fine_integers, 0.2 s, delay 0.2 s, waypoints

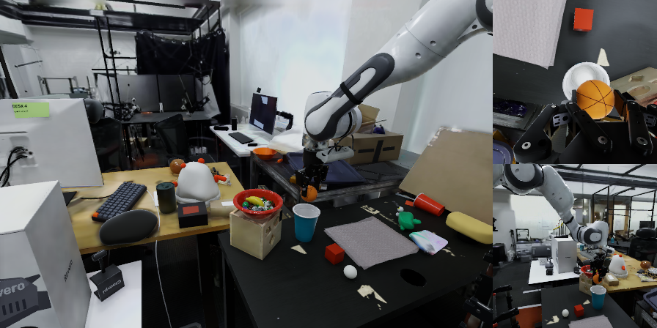R 681 -79 204, -2 2 -100, 14 99 2, 57. Camera 239 595 597, 72 -60 -35, -64 -77 0
68102,-7884,20403,-2212,-31121,-315,5668

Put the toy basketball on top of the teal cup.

69094,-8454,18720,-2153,-31342,46,1701
